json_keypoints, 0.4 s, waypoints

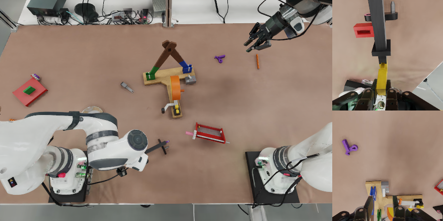R 528 -380 279, -9 49 -87, -98 -18 0, 32. L -24 266 125, -17 44 -88, -91 -41 -3, 14. Camera -53 19 934, 35 1 -94, 0 -100 -1
{"right": {"points": [539.0, -439.0, 383.3, 553.8, -375.8, 279.0, 502.3, -385.0, 279.2]}, "left": {"points": [-3.1, 212.5, 230.2, -38.8, 258.8, 124.1, -8.2, 272.4, 125.1]}}

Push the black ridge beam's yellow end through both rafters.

{"right": {"points": [538.3, -427.6, 382.2, 557.4, -360.9, 279.4, 496.6, -374.8, 278.0]}, "left": {"points": [-5.1, 211.6, 231.0, -35.7, 260.3, 125.2, -17.4, 268.4, 125.5]}}
